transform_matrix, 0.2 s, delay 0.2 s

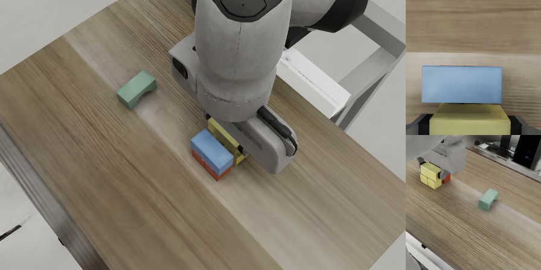R 273 151 52, -1 -2 -100, 1 -100 2, 60. Camera 470 323 558, -29 -34 -90, -75 66 -1
matrix: 1.000 0.006 -0.014 0.273 0.006 -1.000 -0.016 0.151 -0.014 0.016 -1.000 0.052; gripper: 0.060

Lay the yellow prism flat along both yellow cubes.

matrix: 1.000 -0.002 0.005 0.274 -0.002 -1.000 0.004 0.157 0.005 -0.004 -1.000 0.051; gripper: 0.055
